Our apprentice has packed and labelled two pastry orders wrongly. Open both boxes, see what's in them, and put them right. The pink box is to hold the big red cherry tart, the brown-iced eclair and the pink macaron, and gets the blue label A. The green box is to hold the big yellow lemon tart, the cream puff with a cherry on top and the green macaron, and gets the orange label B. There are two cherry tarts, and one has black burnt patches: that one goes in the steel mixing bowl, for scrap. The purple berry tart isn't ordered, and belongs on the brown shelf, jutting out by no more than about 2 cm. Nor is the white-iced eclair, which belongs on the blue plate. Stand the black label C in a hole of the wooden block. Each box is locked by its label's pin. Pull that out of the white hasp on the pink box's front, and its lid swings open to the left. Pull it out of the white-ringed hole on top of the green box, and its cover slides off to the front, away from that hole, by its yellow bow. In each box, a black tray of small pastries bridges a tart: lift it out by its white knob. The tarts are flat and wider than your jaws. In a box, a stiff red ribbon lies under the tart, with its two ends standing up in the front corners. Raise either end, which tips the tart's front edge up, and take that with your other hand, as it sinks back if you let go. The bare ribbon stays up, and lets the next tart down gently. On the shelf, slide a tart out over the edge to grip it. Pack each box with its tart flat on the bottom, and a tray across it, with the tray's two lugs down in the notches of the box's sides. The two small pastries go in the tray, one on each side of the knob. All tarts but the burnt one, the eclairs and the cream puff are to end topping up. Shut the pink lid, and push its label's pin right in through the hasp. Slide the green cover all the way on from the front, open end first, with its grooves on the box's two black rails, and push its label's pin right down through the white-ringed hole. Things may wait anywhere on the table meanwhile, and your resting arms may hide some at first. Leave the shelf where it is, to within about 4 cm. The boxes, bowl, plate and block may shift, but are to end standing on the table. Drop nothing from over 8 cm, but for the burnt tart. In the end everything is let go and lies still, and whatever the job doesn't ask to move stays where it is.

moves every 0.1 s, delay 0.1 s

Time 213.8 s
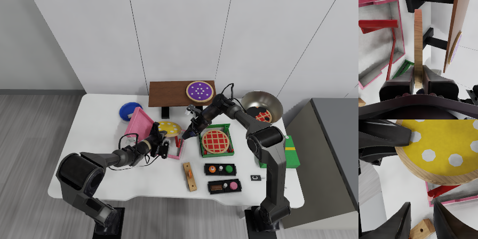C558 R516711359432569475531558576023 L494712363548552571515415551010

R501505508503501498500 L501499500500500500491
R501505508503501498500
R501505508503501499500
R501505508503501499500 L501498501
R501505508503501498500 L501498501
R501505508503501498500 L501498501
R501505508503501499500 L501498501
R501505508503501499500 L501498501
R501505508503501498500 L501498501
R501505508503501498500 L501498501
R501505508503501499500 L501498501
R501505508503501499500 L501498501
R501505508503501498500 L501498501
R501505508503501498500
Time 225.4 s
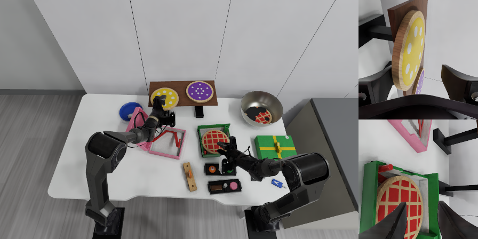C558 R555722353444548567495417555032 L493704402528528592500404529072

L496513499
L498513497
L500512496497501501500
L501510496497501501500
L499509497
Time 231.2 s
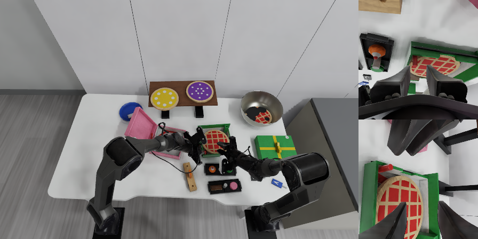C558 R555722353444548567495417555032 L537731351556580520469499595024

hold
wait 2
L508503505502501499500
L514507508503500498500
L514506508503500498500
L512505508
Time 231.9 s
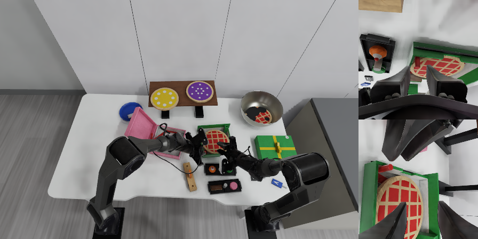C558 R555722353444548567495417555032 L540733351557580519471499596024

L509505509
L506503508
L506504507
L507503507
L507503507
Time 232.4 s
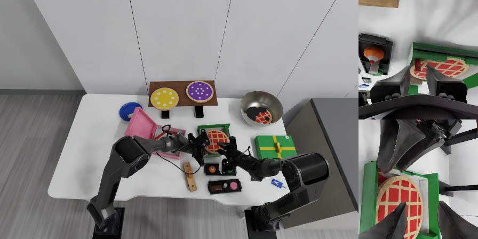C558 R555722353444548567495417555032 L542736352558579519471498596024

L504503504500498500500
L501502501499499500500
L499502499499499500500
L499501500500499500495
L500501501500499500495
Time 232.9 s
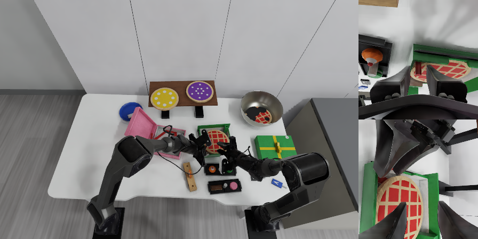C558 R555722353444548567495417555032 L543737352557580519470499596021

L499501501500499501490
L499501501500499501490
L499500501500499500492
L500500502500500500495
L500500501500500500495
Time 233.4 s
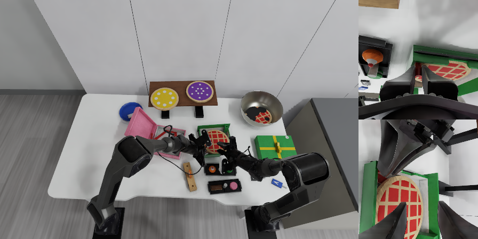C558 R555722353444548567495417555032 L543737352557580518470499596009

L500499501500499500495
L500499501500499500495
L500500501500499500505
hold
hold
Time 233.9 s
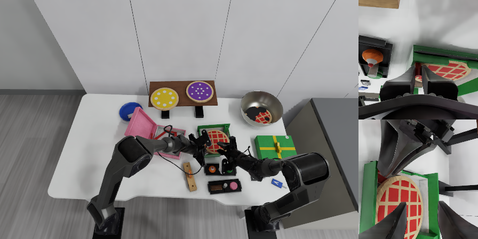C558 R555722353444548567495417555032 L543737352557580518470499596009

hold
L500491507496499499500
L500483512491499498500
L500477514485499497500
L499474515483500497500
L498473515481499497500
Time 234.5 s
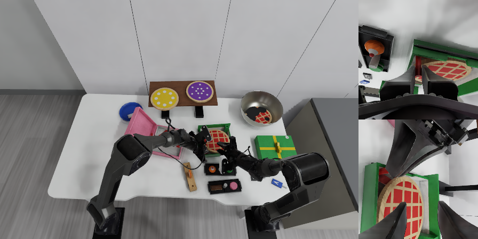C558 R555722353444548567495417555032 L543732354558581504471516594009

L497472516480499497500
L497473517480499497500
L497473518480499497500
L497473519479499497500
L498472520478499496500
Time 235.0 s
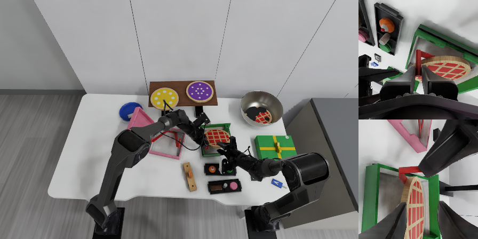C558 R555722353444548567495417555032 L543723360561577480472544585009

L498482512485499498500
L498491503493500499500
L498497499497500500500
L499498500
L499498499
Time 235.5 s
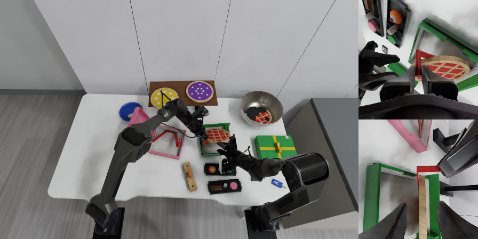C558 R555722353444548567495417555032 L542721363561575474472551581009

L499497499
L499497500
L499498500
L499498500
L499497499
L499497499
L499498500
L499498500
L499497499
L499497499
L499498500
R500503510502499501506 L499498500
R499505520504499501506 L499498500
R499503518504499501500 L499497500
R500503517504499500500 L499497500
R501506515 L499498500
R501506511 L499498499
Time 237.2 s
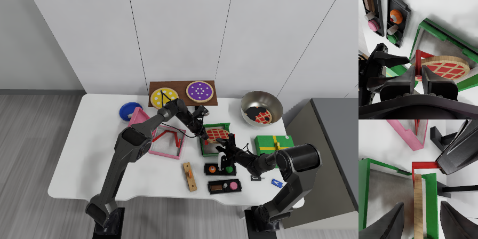C558 R555725360442545568495415553037 L542720363561575474472551581009

R500505510 L499498499
R500505510 L499498499
R500503508 L499498499
R500503507 L499498500
R500503507 L499498500
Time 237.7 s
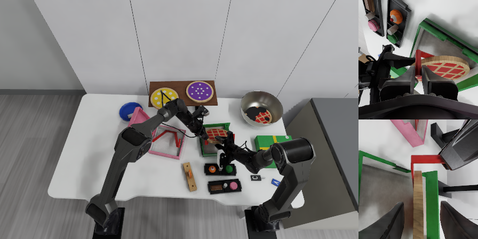C558 R554727363442545568495415552037 L542720363561575474472552581009

R501504508 L499498499
R501504503499501500500
R501504498
R501503497498501500463
R502502497499501500463
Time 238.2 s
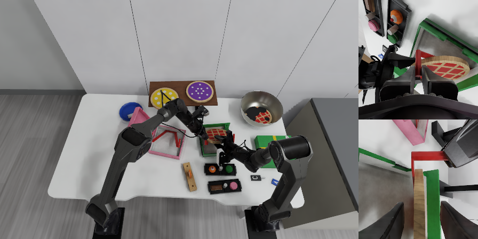C558 R554728364442546568495415553016 L542720363561575474472552581009

R502502498499501500478
R502501498499501500492
R502501499499501500491
R502501499499501500491
R502501499
R502501499
R502501499
R502501499
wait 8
L500500500500500500516
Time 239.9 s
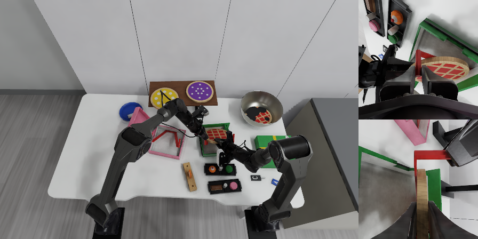C558 R554729364442546568495415553010 L542720362561575473472552580009

L500500501500500500516
L501500502501500500510
L501501504
L501501505503499500500
L501501505503500499500
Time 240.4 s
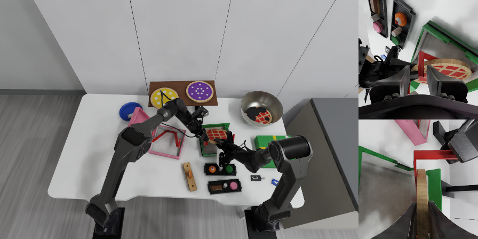C558 R554729364442546567495416553010 L542720361561574471471554579025

L501501505503500499500
L494490509505499499500
L486479514506499499500
L482475517512499500500
L479476519517499501500
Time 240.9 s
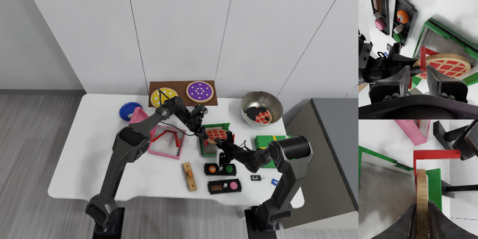C558 R554729364443546567495416553010 L539714363562574474471552580025

R500494498 L478480518521499502500
R499488496 L479483517522499502500
R498480498501499500491 L488495511515500503500
R497473502503498501491 L495506504507501503500
R495467504504498501491 L499510503503501503500
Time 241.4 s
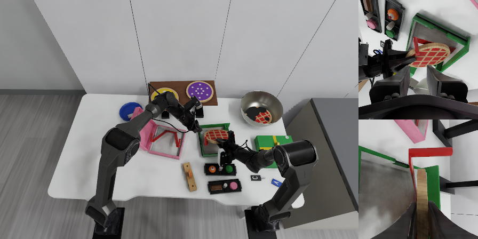C558 R556725362444548568496417556010 L532706366561578487471538588025

R494464505504497501491 L500509503503501502500
R494470507505498500491 L500508504503500501500
R495473508505498500491 L501508505503500501500
R496474509505498500491 L501507505503500501500
R496473510505498501491 L501506505504500501500
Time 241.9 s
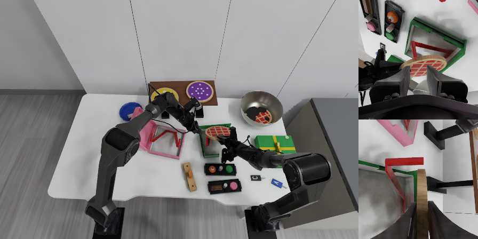C558 R556717363445549568496417556010 L532707365561578486470538588025

R496475510505498501491 L501506505504500501500
R496478509505498500491 L501506505504500501500
R497480509504498500491 L501506506504500501500
R496482508504498500491 L502506506504500501500
R495487506504497501491 L502505506504500501500
